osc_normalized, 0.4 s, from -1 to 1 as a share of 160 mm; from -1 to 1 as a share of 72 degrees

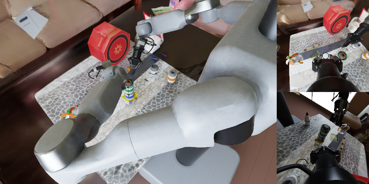R 509 -93 135, -15 62 -77, 82 52 26, 3. L 505 79 207, 45 -27 -85, -45 -89 5, 38. Camera 28 449 992, 36 -46 -82, -79 -62 0

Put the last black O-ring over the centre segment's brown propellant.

[0.000, 0.000, 0.000, 0.000, 0.000, 0.000, 0.96, -0.231, -0.413, 0.064, 0.058, 0.035, 0.033, 1.00]
